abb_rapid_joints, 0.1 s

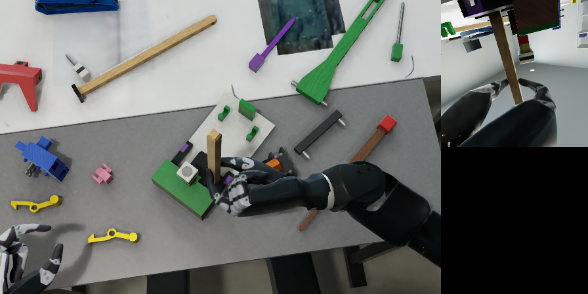R joints -37 -32 51 6 -123 10 -54, 405 13 119, 71 71 1, -69 69 23, 14, tips 19 95 171, 20 131 188, 2 93 123, -16 98 125, -34 101 121. L joints 15 28 12 -23 -2 -13 -8, 319 249 158, 46 -88 -7, 76 36 54, 24, tips 12 92 169, 14 137 180, 20 94 118, 37 92 111, 53 94 119. Camera 182 26 1018, 27 -3 -96, -11 -99 0
T_ROB_R: MoveAbsJ [-37.0,-31.6,51.1,6.5,-123.0,9.6,-54.3], vmax, fine, tool0;
T_ROB_R: g_MoveTo 14.4;
T_ROB_R: Set_thumb [19.4,95.3,171.4];
T_ROB_R: Set_index [20.4,130.7,187.8];
T_ROB_R: Set_middle [1.7,92.9,122.9];
T_ROB_R: Set_ring [-16.2,98.4,124.6];
T_ROB_R: Set_little [-34.2,100.8,120.9];
T_ROB_L: MoveAbsJ [14.8,27.9,11.5,-23.0,-2.3,-13.4,-8.2], vmax, fine, tool0;
T_ROB_L: g_MoveTo 23.7;
T_ROB_L: Set_thumb [11.6,92.3,168.8];
T_ROB_L: Set_index [13.7,137.2,180.2];
T_ROB_L: Set_middle [20.0,93.8,117.8];
T_ROB_L: Set_ring [37.0,92.0,110.6];
T_ROB_L: Set_little [53.1,93.9,118.6];

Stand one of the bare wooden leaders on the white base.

T_ROB_R: MoveAbsJ [-35.6,-30.6,49.3,4.7,-124.8,7.6,-53.7], vmax, fine, tool0;
T_ROB_R: g_MoveTo 0.0;
T_ROB_R: Set_thumb [19.6,95.3,171.5];
T_ROB_R: Set_index [20.3,130.4,187.7];
T_ROB_R: Set_ring [-16.2,98.4,124.5];
T_ROB_L: g_MoveTo 26.5;
T_ROB_L: Set_thumb [11.5,93.0,168.5];
T_ROB_L: Set_index [13.7,136.9,180.2];
